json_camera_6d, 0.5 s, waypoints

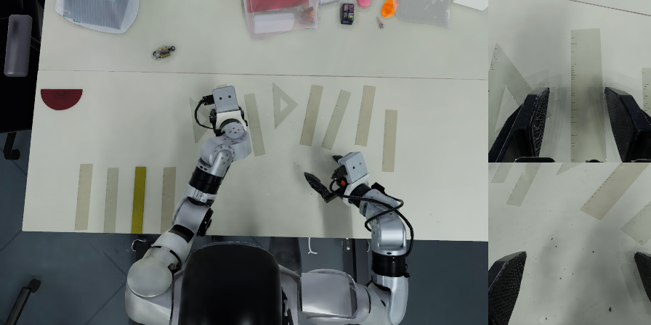R 182 10 822, -54 -50 67, 83 -44 35, 84. L -49 -132 865, -19 -54 82, 97 -22 8, 44. Camera 857, 2 -14 -99
{"right": {"position": [0.182, 0.010, 0.822], "rotation": [-0.120, -0.746, -0.655, 0.831, -0.436, 0.346], "gripper": 0.084}, "left": {"position": [-0.049, -0.132, 0.865], "rotation": [-0.134, -0.816, -0.562, 0.973, -0.217, 0.083], "gripper": 0.044}}

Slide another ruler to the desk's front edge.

{"right": {"position": [0.182, 0.010, 0.821], "rotation": [-0.119, -0.746, -0.655, 0.831, -0.436, 0.346], "gripper": 0.084}, "left": {"position": [-0.043, -0.142, 0.851], "rotation": [-0.138, -0.788, -0.600, 0.974, -0.218, 0.062], "gripper": 0.045}}
